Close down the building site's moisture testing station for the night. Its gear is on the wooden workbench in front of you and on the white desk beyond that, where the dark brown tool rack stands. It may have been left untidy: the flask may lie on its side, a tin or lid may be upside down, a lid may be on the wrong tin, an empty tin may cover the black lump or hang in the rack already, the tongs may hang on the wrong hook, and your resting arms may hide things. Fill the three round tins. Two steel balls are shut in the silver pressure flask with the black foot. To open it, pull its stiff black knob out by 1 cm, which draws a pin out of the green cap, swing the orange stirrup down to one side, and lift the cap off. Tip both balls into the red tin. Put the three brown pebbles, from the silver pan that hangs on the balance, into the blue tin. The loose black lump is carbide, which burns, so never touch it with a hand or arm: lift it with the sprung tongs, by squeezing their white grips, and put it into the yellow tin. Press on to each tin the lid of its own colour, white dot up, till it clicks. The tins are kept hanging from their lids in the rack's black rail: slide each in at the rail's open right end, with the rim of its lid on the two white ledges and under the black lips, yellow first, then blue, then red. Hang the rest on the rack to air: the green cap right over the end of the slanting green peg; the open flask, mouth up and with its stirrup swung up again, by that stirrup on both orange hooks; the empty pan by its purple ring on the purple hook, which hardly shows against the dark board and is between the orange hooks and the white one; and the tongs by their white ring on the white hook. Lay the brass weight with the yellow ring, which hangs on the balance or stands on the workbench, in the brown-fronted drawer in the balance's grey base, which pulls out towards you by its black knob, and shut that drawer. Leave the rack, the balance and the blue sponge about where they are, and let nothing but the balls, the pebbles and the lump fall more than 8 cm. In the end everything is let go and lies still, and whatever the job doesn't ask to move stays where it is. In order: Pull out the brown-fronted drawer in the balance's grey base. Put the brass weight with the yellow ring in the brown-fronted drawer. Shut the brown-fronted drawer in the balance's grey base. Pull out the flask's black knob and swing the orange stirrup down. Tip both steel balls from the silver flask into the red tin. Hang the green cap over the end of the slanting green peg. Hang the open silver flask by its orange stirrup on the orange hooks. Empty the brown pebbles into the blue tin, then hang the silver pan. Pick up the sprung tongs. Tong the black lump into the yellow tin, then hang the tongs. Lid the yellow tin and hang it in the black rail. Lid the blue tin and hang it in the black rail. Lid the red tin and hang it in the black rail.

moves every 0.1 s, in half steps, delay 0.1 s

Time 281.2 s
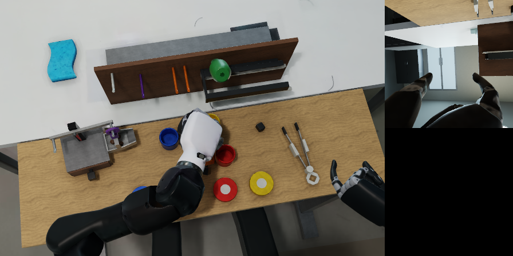C572 R584719301503537593400496505057e653689217 L505736325479594529559489580043e443718263

R498492502
R498494502
R498494502
R498492502
R498492500
R498492500
R496492501
R496492501
R496492501
R498494500 L502500498503500505490
R498494500 L505500497507500509490
R496492501 L510502489510500514490e528528486
R496492501 L514500486513502520490e537536481
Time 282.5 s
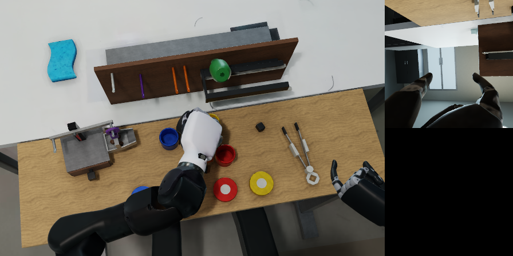C572 R584719301503537593400496505057e653689217 L504735326474591533559488580044e444719263

R496492501 L519504482512502518490
R498494502 L516506486512502518490
R498494500 L514502490513502520490e531528482
R496494499 L514502490513502522490e535534477
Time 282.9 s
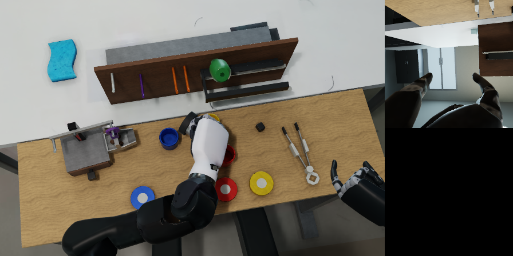C572 R584719301503537593400496505057e653689217 L506734325461581543561488578044e449724260

R496492501 L514506488511500520490
R496492501 L512506489511500520490
R496492501 L512500489513502520490e525522481
R498494500 L512498489513502522490e528526475
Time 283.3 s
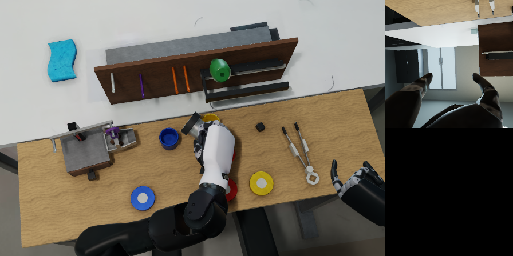C572 R584719301503537593400496505057e653689217 L507733323449569551562488577044e455728258

R498494500 L514502488512502518490
R496494501 L515502490512502518490
R496492501 L513500492513502522490e523520479
R496492501 L514498490515502522490e524524473
